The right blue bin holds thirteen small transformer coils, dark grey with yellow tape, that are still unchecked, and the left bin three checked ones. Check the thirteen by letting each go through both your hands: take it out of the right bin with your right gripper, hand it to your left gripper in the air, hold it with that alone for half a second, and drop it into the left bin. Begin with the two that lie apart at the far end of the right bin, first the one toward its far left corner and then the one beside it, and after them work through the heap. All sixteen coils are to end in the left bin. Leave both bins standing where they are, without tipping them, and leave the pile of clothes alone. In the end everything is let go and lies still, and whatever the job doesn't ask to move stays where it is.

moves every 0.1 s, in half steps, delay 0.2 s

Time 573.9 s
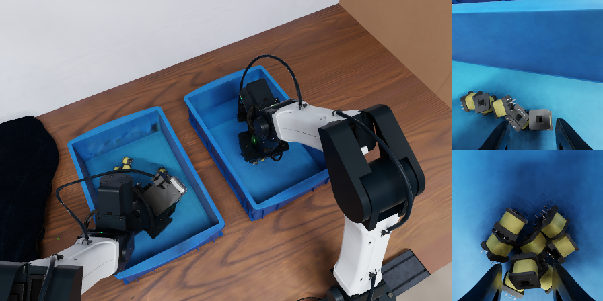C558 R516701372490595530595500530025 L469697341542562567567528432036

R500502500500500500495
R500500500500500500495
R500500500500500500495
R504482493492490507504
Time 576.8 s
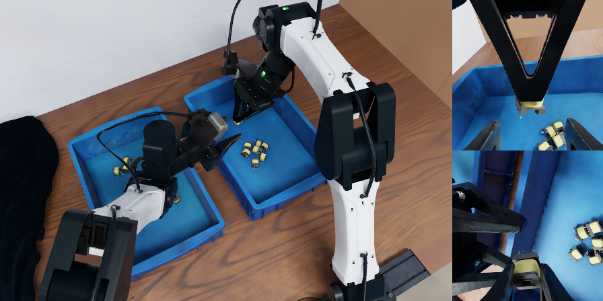C558 R505668373454587483566546559015 L504673370577515561559518421046

L517488515
L511486513
L506488510
L504486509
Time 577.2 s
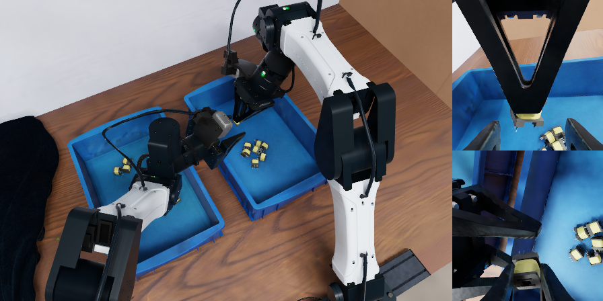C558 R505668373454587483566546559015 L506674372578515560558517420046

L504486509
L504486509
L505490507
L504494505
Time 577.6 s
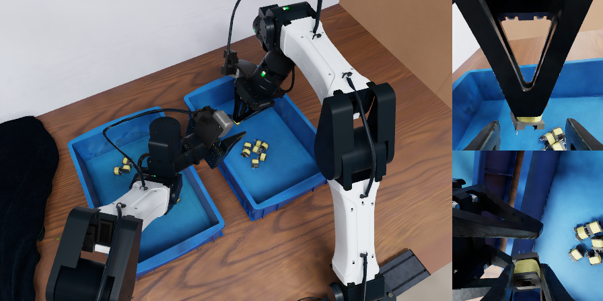C558 R505668373454587483566546559015 L507673372578515560558517420046

hold
hold
hold
hold
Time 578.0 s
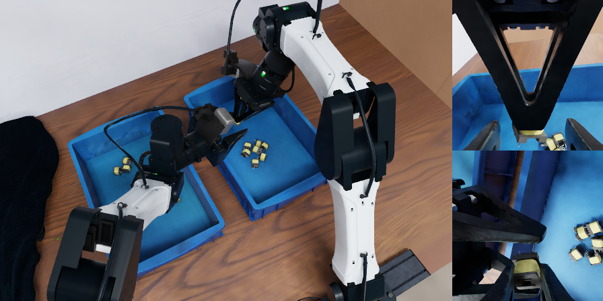C558 R505668373454587483566546559015 L507672373578514561558517421046

L500500500500500500464
L498500499500500500464
L498500499500500500483
L501500498500500500495
